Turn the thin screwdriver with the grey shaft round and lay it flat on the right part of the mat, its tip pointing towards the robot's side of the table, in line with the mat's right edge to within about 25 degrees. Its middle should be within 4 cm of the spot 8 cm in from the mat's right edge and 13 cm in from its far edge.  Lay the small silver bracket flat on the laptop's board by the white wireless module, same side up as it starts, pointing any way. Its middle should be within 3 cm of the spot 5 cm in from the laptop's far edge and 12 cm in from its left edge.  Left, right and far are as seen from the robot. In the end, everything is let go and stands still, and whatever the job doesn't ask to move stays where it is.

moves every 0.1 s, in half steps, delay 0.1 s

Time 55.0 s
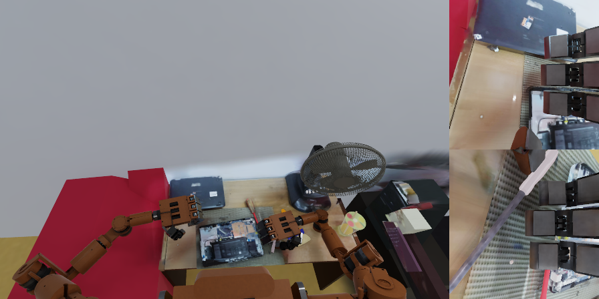C548 R558802356500600500583500444013e627754313 L448764363475597502543510590038e342728293

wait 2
R500498502
hold
R500490500
R500482498
R502476500
R502472502
R500472500
R500474500
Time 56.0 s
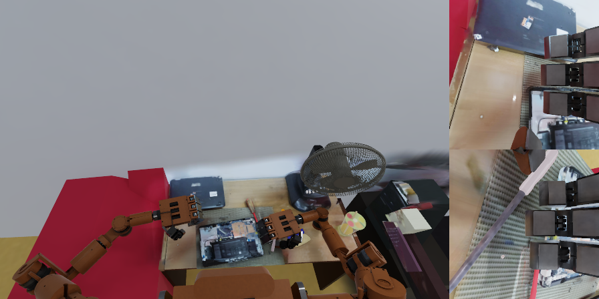C548 R557796355500600500584500445013e629754312 L448764363475597502543510590038e342728293

R502486502
R502496502
Re492504498
Re492504498
hold
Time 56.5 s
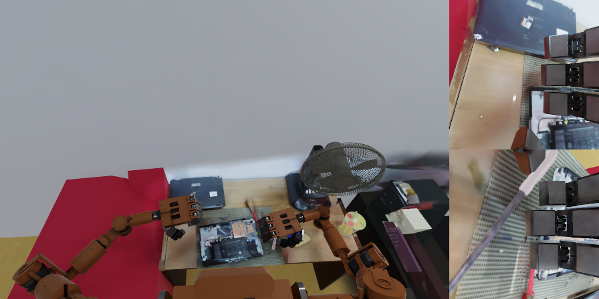C548 R558794356500600500583500444013e630754311 L448764363475597502543510590038e342728293

hold
hold
R502494506498516494500
R501486514497532488500
R501486518497536486500
R505486522497538488500
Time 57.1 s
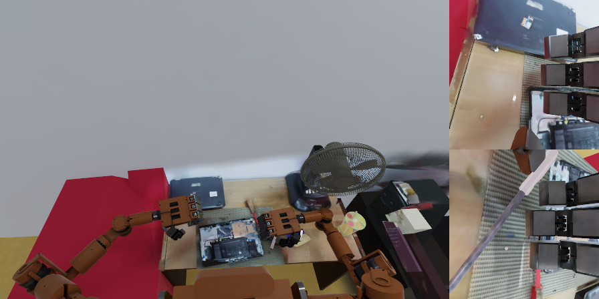C548 R557792358505600498574495433013e634755304 L448764363475597502543510590038e342728293

R505488518495536488500
R505488520495536486500
R503486520497536486500e519506449
R505486520497538486500e515506451
R503488520497536486500
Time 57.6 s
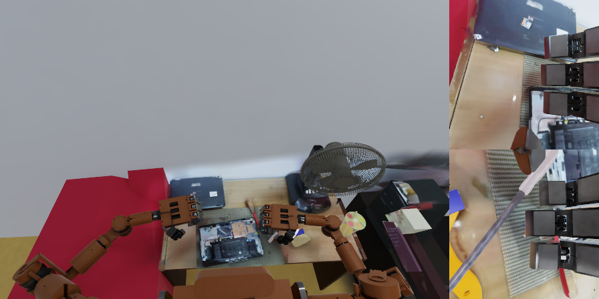C548 R557788363515598489547483413013e643757291 L448764363475597502543510590038e342728293

R503488520497536486500
R505486520499538486500
R505486520499538486500
R505486522497536486500
R507486524499536484500
